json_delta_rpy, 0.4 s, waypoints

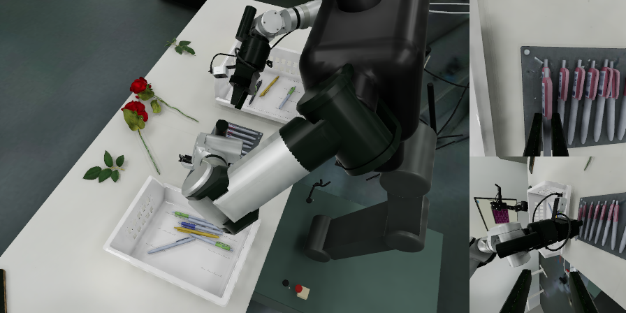R 267 -32 258, 3 85 -53, -2 -53 -85, 46. L 292 124 40, 16 -10 -98, -2 -100 10, 9. Camera 38 609 1007, 19 -52 -84, -94 -35 0

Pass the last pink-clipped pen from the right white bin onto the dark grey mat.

{"right": {"position": {"x": 0.3, "y": 0.2, "z": 0.0}, "rotation": {"roll": 0.0, "pitch": 0.0, "yaw": -0.1}, "grip": 0.54}, "left": {"position": {"x": 10.4, "y": 18.9, "z": -8.9}, "rotation": {"roll": 5.7, "pitch": -2.7, "yaw": -0.5}, "grip": 0.00}}
